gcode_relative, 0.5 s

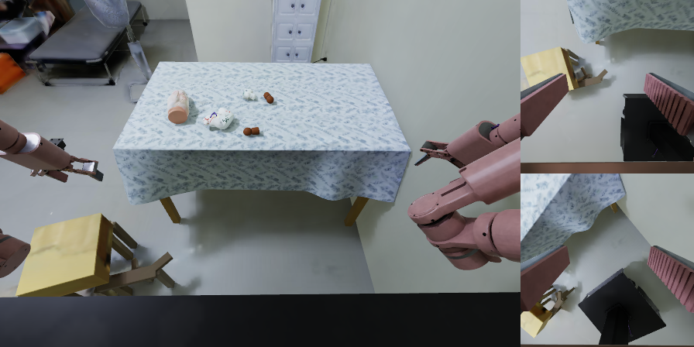R 442 -438 230, 31 1 -95, -64 -74 -22, 81. L 443 442 223, 30 -1 -95, 1 -100 1, 81. Base. Head 0 52. Camera 60 0 722, 62 0 -78, -1 -100 0

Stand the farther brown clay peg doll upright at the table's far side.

M100 (base) 24.9 0.0 0.4
